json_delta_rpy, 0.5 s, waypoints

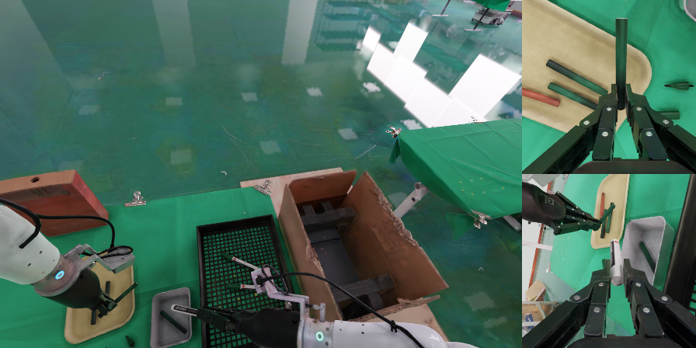R 342 6 155, 38 81 -43, 21 -54 -82, 13. L 420 252 71, 0 1 -100, -77 -63 0, 9. Camera 221 -57 778, 63 -18 -75, -19 -98 7

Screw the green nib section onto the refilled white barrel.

{"right": {"position": {"x": -0.1, "y": 0.1, "z": 0.0}, "grip": 0.00}, "left": {"position": {"x": 6.5, "y": -11.3, "z": 24.3}, "rotation": {"roll": 1.0, "pitch": 0.4, "yaw": -46.5}, "grip": 0.00}}
